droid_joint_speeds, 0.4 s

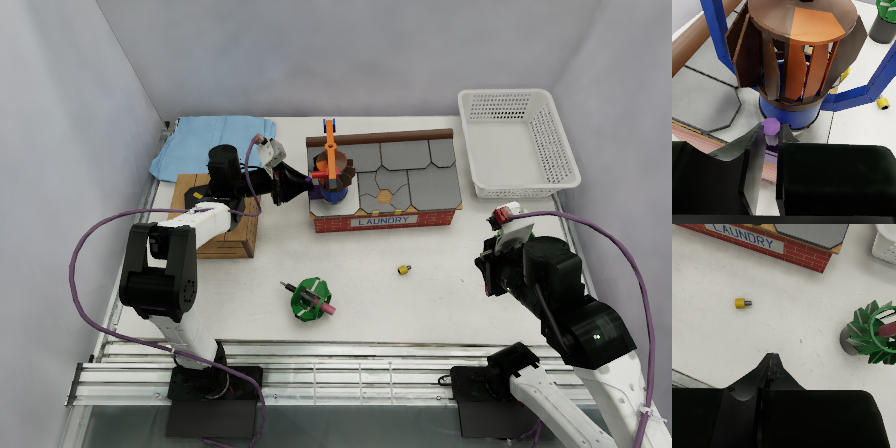R joints 25 31 51 -51 2 1, 181 -232 244, 80 31 -51, 36 -93 1, 0. L joints -6 102 57 31 63 9, 416 110 181, 35 -93 -11, -93 -35 5, 13. Camera -157 10 958, 51 3 -86, 1 -100 -4

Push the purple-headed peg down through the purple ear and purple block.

[0.00, 0.00, 0.00, 0.00, 0.00, 0.00, 1.00, 0.00, 0.01, 0.01, 0.00, 0.00, 0.00, 1.00]
